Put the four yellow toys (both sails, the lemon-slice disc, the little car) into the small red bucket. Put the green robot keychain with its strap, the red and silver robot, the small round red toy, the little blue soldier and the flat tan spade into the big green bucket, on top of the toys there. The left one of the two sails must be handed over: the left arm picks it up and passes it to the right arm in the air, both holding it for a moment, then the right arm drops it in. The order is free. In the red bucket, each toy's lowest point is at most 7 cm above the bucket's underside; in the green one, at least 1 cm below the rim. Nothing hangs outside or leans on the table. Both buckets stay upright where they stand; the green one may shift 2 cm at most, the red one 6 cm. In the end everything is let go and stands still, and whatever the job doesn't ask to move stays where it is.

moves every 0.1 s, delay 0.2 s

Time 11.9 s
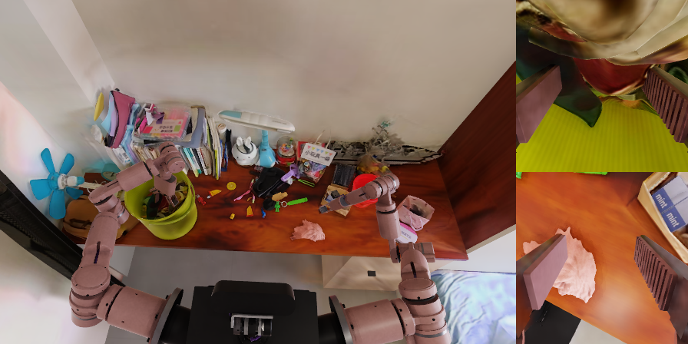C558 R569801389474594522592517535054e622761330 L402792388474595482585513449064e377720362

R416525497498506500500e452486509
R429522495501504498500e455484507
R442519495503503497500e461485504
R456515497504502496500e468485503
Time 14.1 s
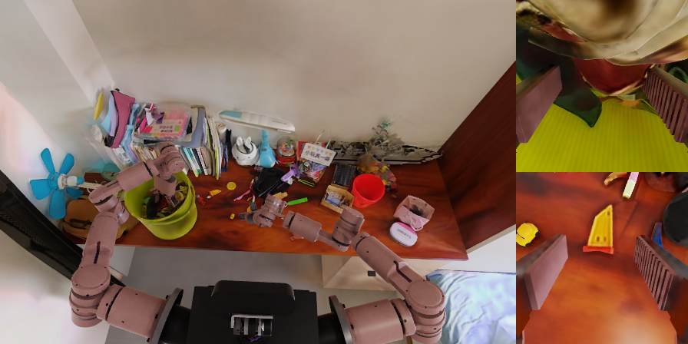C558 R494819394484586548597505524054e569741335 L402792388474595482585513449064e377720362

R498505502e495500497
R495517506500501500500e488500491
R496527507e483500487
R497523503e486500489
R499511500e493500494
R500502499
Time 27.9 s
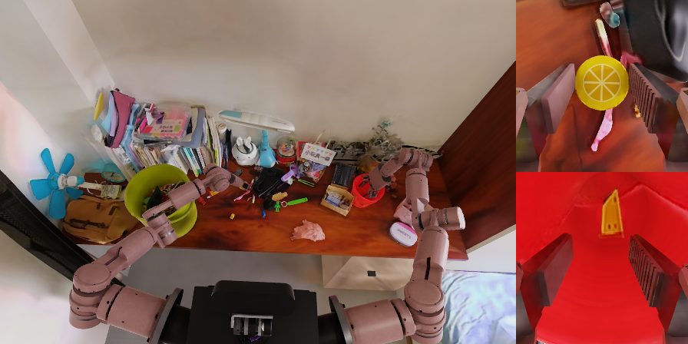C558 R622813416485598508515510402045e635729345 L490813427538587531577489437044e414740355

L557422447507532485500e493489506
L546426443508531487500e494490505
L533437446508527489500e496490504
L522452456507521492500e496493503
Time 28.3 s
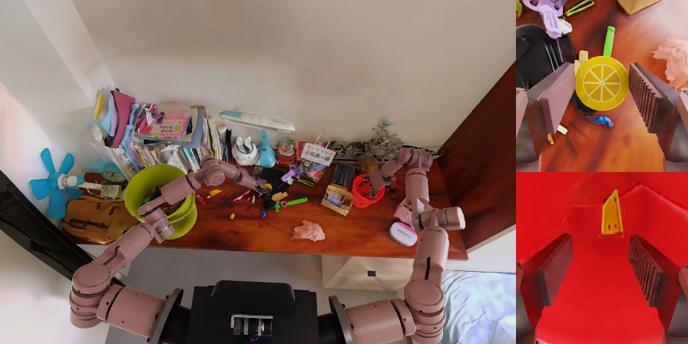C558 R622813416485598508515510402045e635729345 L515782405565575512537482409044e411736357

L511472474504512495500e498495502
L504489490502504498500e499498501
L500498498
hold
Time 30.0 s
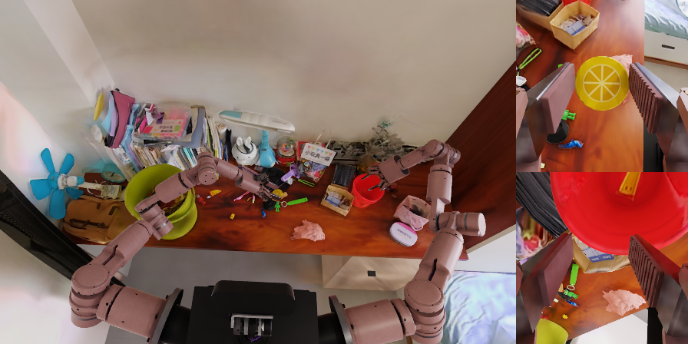C558 R619788413464593511547528416045e644723341 L522764389575567499510488401044e409733359

R484500500501496503500e496504501
R444498498505485510500e486514505
R398493490509472518500e473525507
R367484477513464525500e461534507
R357470464516462531500e455538503
R367457453517465534500e453538499
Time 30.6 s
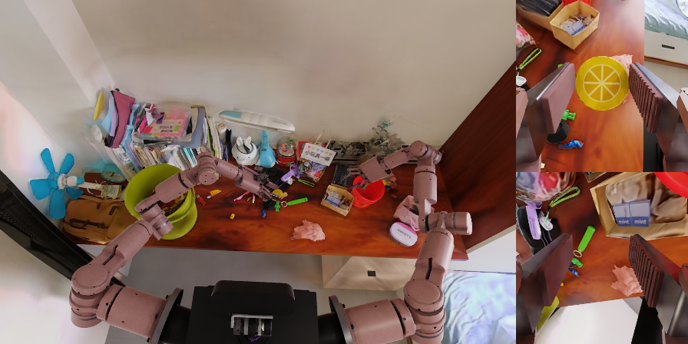C558 R589786412445583507562547437045e636730343 L522764389575567499510488401044e409733359

R391450451516471533500e457534495
R422455457513479528500e465526493
R457470473508488517500e478517494
R485489489503496506500e491507497
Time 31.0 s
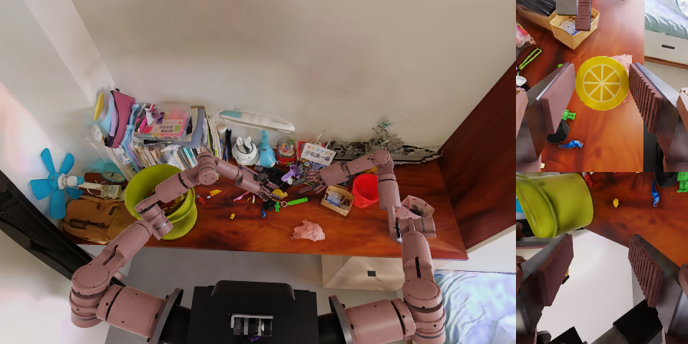C558 R537768396414549490550585484045e619744344 L522764389575567499510488401044e409733359

R497498498
hold
hold
hold
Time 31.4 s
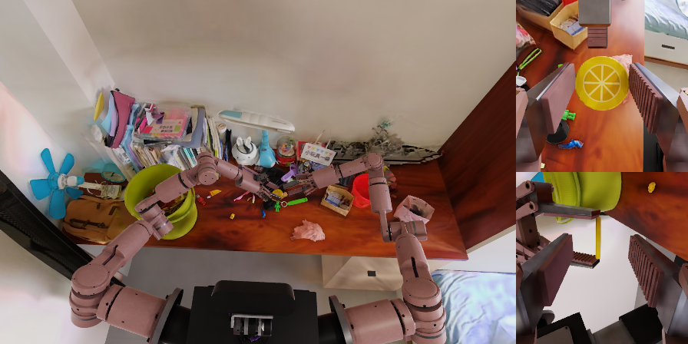C558 R529762391410541486543590492045e615747343 L522764389575567499510488401044e409733359

R492503497e496503498
R476508492e489509495
R473509490e488510494
R486505494e494505497
R497501498
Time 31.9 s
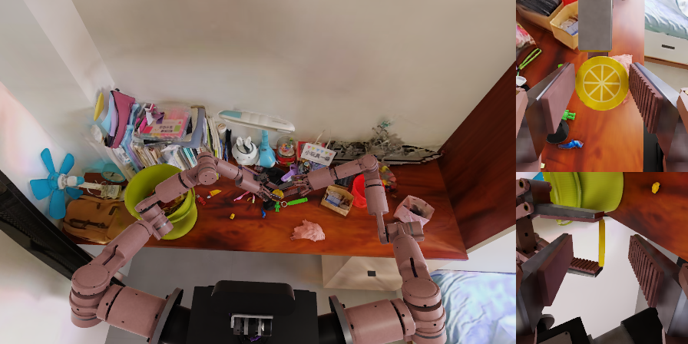C558 R524764390410541487542590492045e612749342 L522764389575567499510488401044e409733359

hold
hold
hold
R500500500500500500460
R500500500500500500460
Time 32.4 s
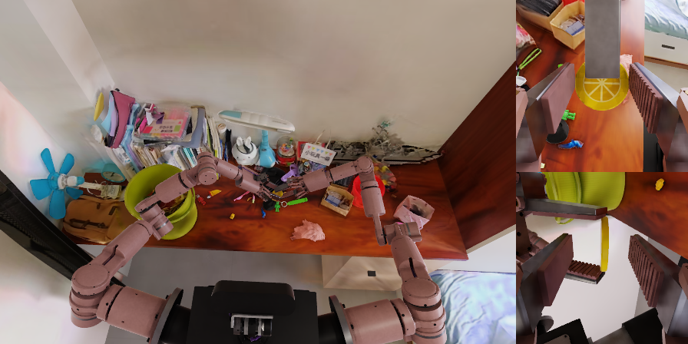C558 R521765389410541486542590492045e611750341 L522764389575567499510488401044e409733359

R500500500500500500467
R500500500500500500486
hold
hold
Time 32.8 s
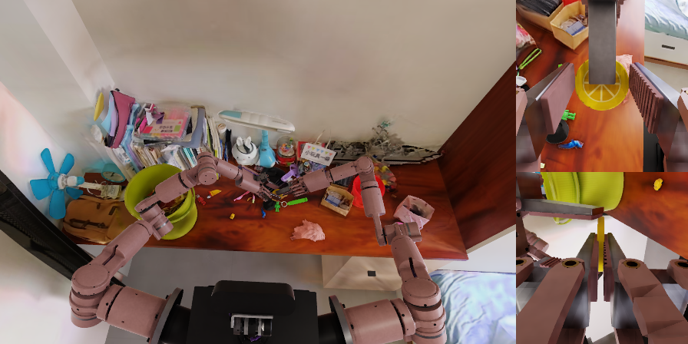C558 R521765389410541486543590492003e611750341 L522764389575567499510488401044e409733359

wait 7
R500500500500500500507 L500500501500500500518
L500500501500500500518
L500500500500500500514
hold
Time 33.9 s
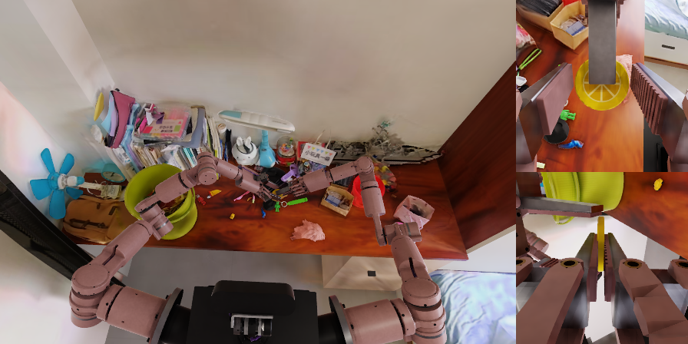C558 R521765389410541486542590492004e611750341 L522764389575567499510488401053e409733359

hold
hold
R511511507503500494500e506493504
R547537528510501479500e522475512
R601556554517502461500e540453518
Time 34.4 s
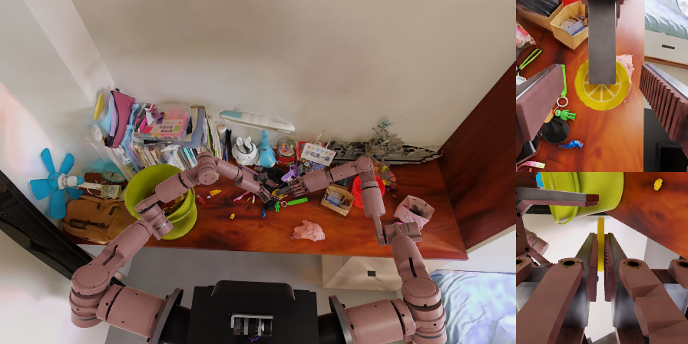C558 R522766389411543486544590493004e613748342 L522764389575567499510488401061e409733359

R657551569519505450500e552437516
R605521543511505470500e533461507
R616505535508507472500e532462500
R654500534508509465500e539453496
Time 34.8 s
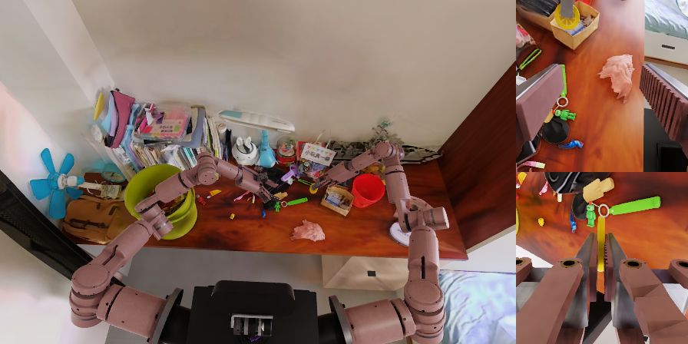C558 R566785408445584502584555505004e627732346 L522764389575567499510488401061e409733359

R626487522505509474500e532463494
R551492506501504490500e511485497
R508499501
hold
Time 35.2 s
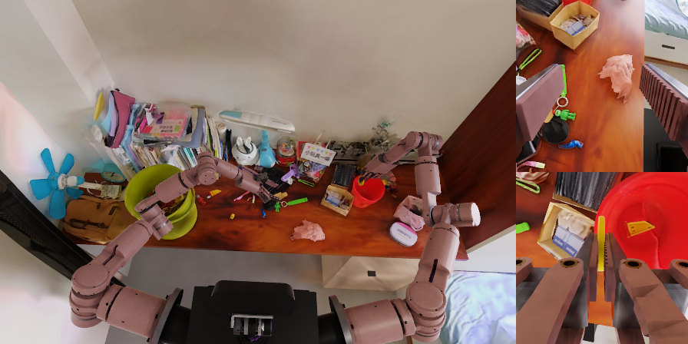C558 R615785416481598511598519497004e639718345 L522764389575567499510488401061e409733359

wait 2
R505520502499502498500e498507500
R517564502497508491500e490521500
R527594497496511485500e485531499
R524577492496507488500e487526499
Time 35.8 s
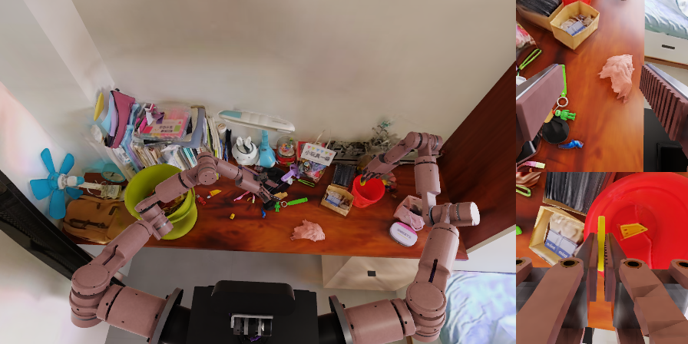C558 R618791417485598511599515494004e638719345 L522764389575567499510488401061e409733359

R510534493498502495500e494512499
R501507498
hold
hold
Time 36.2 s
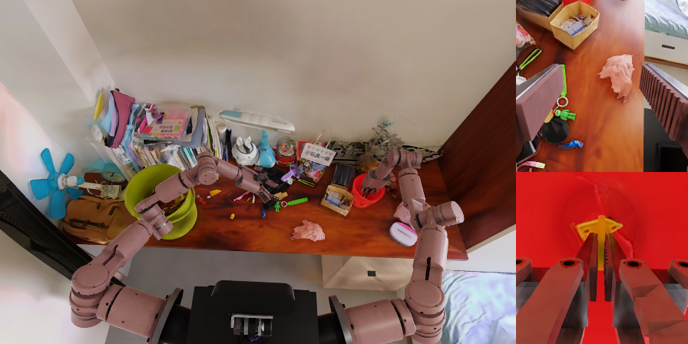C558 R625816414499600506599502485004e634728345 L522764389575567499510488401061e409733359

hold
R500500500500500500526 L500500500500500500479
R500500500500500500526 L500499500500500500479
R500500500500500500519 L500499500500500500485
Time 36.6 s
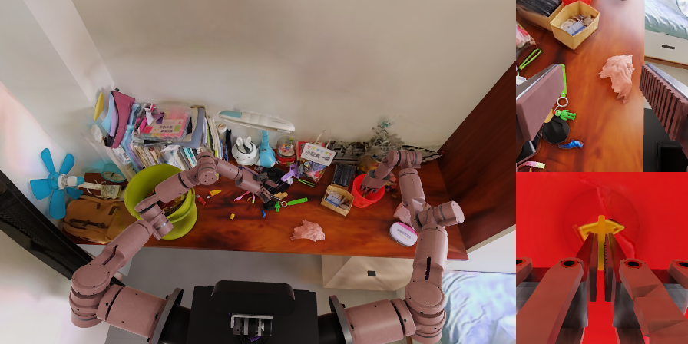C558 R625816414499600507599502485007e634728345 L522764389575567499510488401058e409733359

hold
hold
hold
L493511505498498503500e500499500
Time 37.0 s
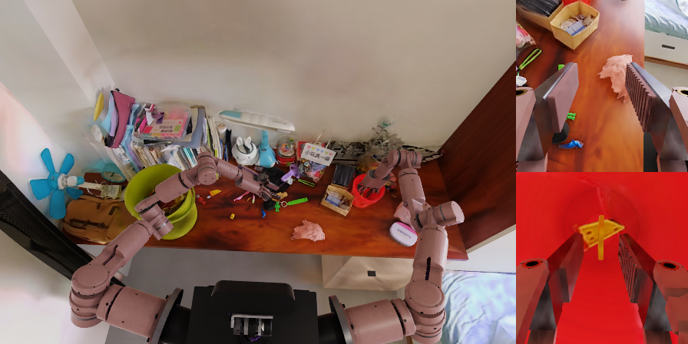C558 R625816414499600507599502485029e634728345 L522764389575567499510488401039e409733359

L472540518495491512500e498498501
L443571533492483523500e495497502
L413590541490477530500e493495503
L388591540490472534500e491495503
L372578535492469535500e492495503
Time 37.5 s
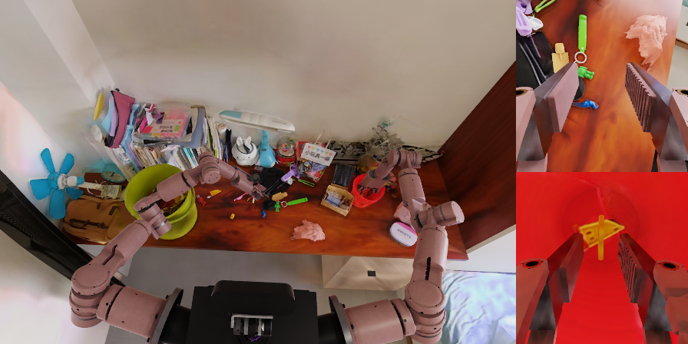C558 R625816414499600507599502485029e634728345 L511780397561579504525485404039e409733359

L374557527495471533500e493496502
L394536517497477526500e495496502
L434517508499487516500e495498501
L474505503500495506500e498500500
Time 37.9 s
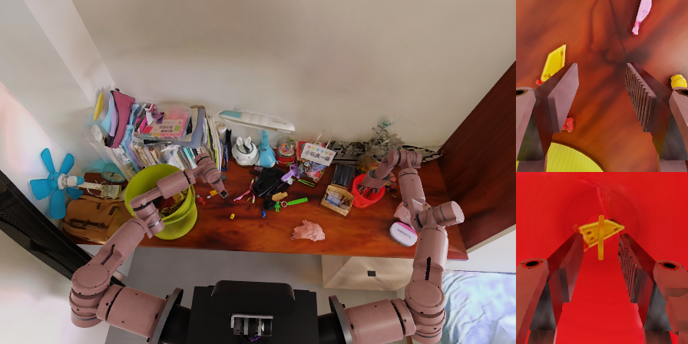C558 R625816414499600507599502485029e634728345 L455816416506599511571503430039e405731361

L495501501
hold
hold
hold
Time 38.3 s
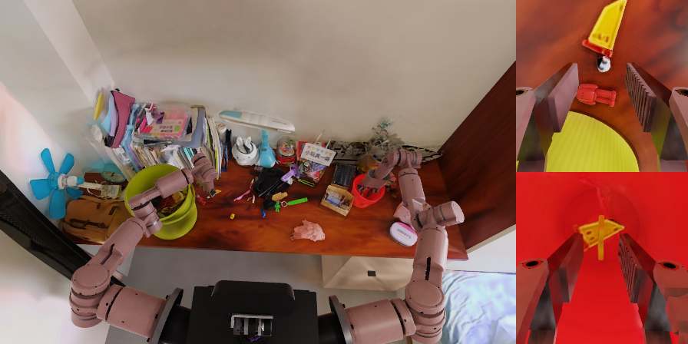C558 R625816414499600507599502485029e634728345 L443818418495599511576511436039e404731361

L500510501e504503499
L499529502e509509496
L498533500e510511496
L498517499e506506498
L500504499
hold
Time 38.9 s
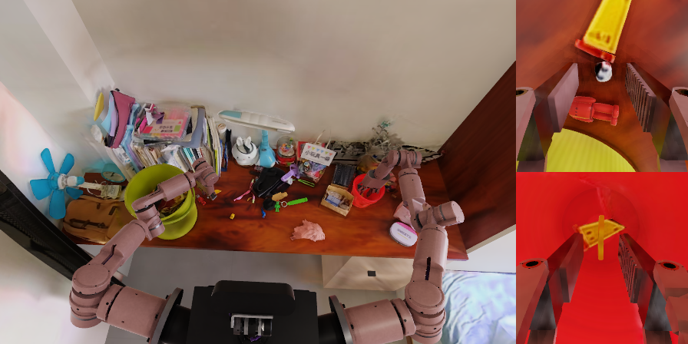C558 R625816414499600507599502485029e634728345 L442828418495599511576511436039e406733360

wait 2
L499500500500500500495
L500500500500500500495
L500500500500500500489
L500500500500500500489
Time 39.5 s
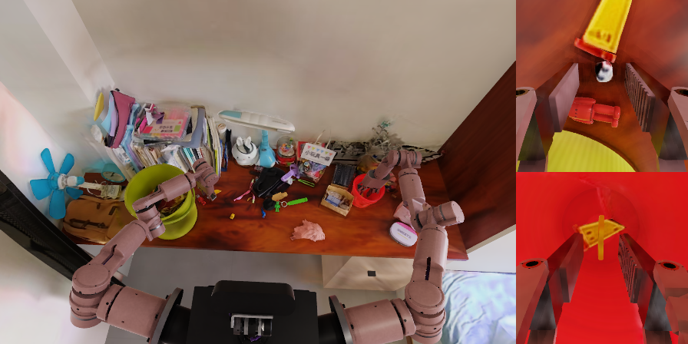C558 R625816414499600507599502485029e634728345 L442828418495599511576511436037e407734359

L500500500500500500489
L500500500500500500489
L500500500500500500489
L500500500500500500490
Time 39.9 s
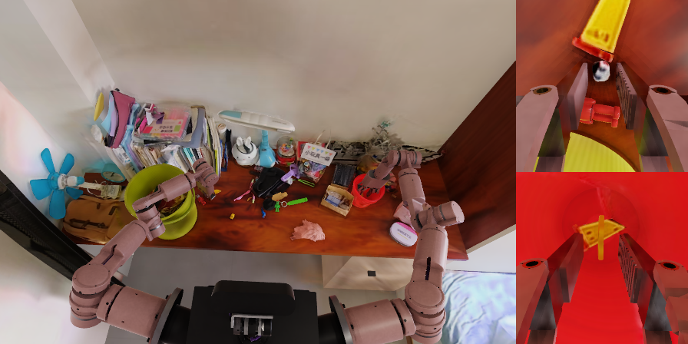C558 R625816414499600507599502485029e634728345 L442828418495599511576511436024e407734359

L500500500500500500495
L500500500500500500495
L500500500500500500495
L500500500500500500505
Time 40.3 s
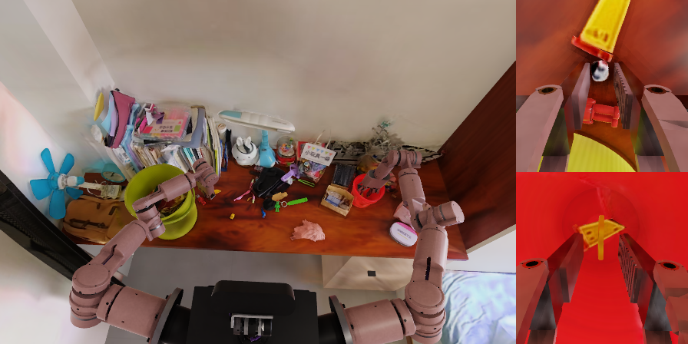C558 R625816414499600507599502485029e634728345 L442828418495599511576511436020e407734359

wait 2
L504497502501501499500e500499500
L516489506503503497500e499498501
L531478510506506495500e498496502
L545467512509508492500e495494503
L555459508510511490500e492492503
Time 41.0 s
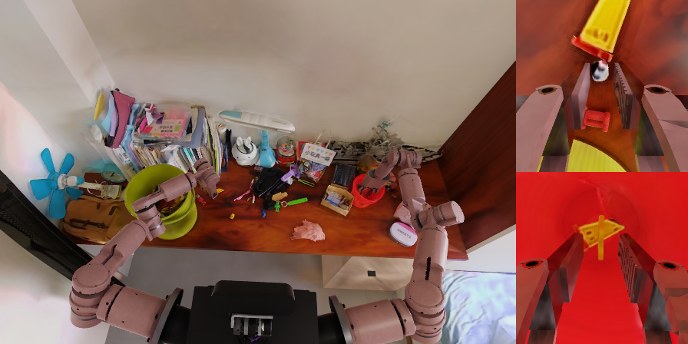C558 R625816414499600507599502485029e634728345 L447825419499599514574510434020e406733360

L561452502511513488500e491491504
L562448493511513487500e490491503
L559447484510514488500e491491503
L555449476508515489500e493490503
